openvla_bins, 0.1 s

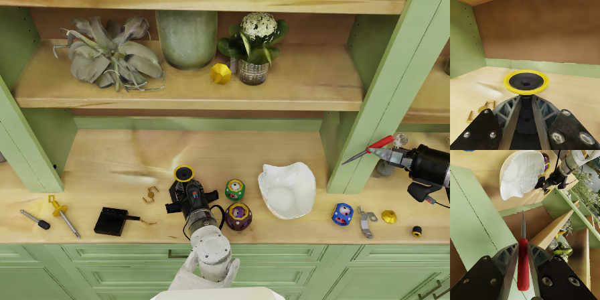R 358 -7 829, -75 -29 60, -63 2 -77, 16. L -118 95 1030, -33 -54 77, 94 -24 24, 17. Camera 909, 2 -65 -76

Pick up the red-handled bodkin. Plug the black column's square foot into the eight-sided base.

128 128 128 128 128 128 0 128 129 129 128 128 129 5
